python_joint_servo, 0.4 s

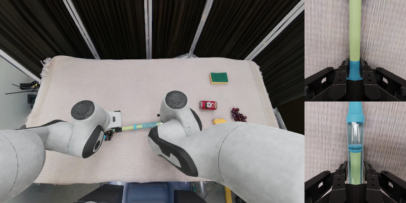R joints 11 19 10 -140 -9 158 62, 452 -68 28, 1 0 -100, -98 -20 -1, 29. L joints 2 10 -6 -156 5 165 24, 394 215 26, -1 1 -100, -98 -20 1, 19. Camera 282 -5 749, 37 2 -93, 7 -100 0
right.servo_j([0.188, 0.332, 0.171, -2.436, -0.158, 2.762, 1.085])
right.gripper.move(0.029)
left.servo_j([0.031, 0.170, -0.110, -2.720, 0.086, 2.880, 0.425])
left.gripper.move(0.019)

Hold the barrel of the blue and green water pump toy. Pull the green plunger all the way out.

right.servo_j([0.183, 0.328, 0.176, -2.440, -0.151, 2.753, 1.078])
right.gripper.move(0.000)
left.servo_j([0.250, 0.132, -0.054, -2.783, 0.025, 2.911, 0.755])
left.gripper.move(0.000)
